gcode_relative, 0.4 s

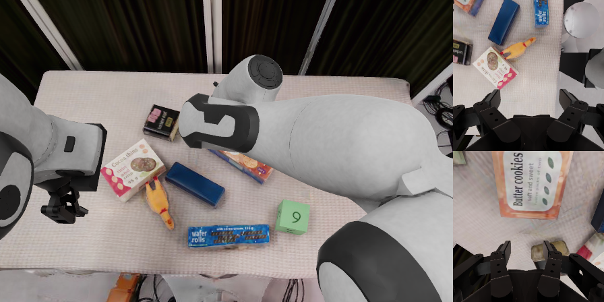R 588 47 97, 21 34 -92, -86 51 -1, 48. L 324 246 306, -1 -3 -100, -100 -2 1, 85. Camera 180 2 852, 38 -1 -93, 4 -100 2

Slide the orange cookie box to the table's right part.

T1 G91 G1 X5.6 Y5.8 Z-4.7 A0.6 B-0.3 C-0.7 S48.0
